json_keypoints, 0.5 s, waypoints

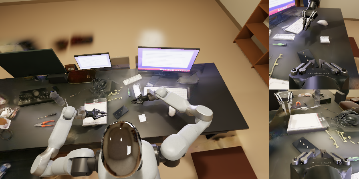R 503 -56 128, 13 82 -56, 99 -16 -1, 15. L 401 170 150, 14 -82 -56, -99 -17 0, 15. Camera -104 -43 1278, 54 -4 -84, -10 -99 -2
{"right": {"points": [487.4, -153.7, 195.9, 485.6, -52.8, 128.7, 519.9, -58.5, 128.3]}, "left": {"points": [384.4, 268.1, 216.4, 383.9, 166.8, 149.7, 418.5, 172.7, 149.7]}}

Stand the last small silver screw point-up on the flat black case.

{"right": {"points": [494.9, -178.0, 209.1, 494.1, -76.9, 142.0, 529.2, -83.0, 141.8]}, "left": {"points": [384.6, 268.1, 216.6, 383.8, 166.6, 150.1, 419.3, 172.7, 150.2]}}
